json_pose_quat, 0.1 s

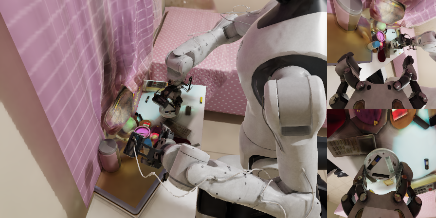R 381 -108 45, 11 23 -97, 90 -43 0, 86. L 348 236 229, 56 -62 -55, -20 -75 63, 120. Camera 174 754 936, 19 -68 -71, -97 -26 -1
{"right": {"position": [0.381, -0.108, 0.045], "rotation": [0.069, -0.840, -0.528, -0.109], "gripper": 0.086}, "left": {"position": [0.348, 0.236, 0.229], "rotation": [0.354, 0.880, 0.013, 0.315], "gripper": 0.120}}

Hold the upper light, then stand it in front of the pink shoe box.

{"right": {"position": [0.381, -0.109, 0.049], "gripper": 0.070}, "left": {"position": [0.348, 0.231, 0.231], "rotation": [0.367, 0.878, 0.020, 0.307], "gripper": 0.113}}
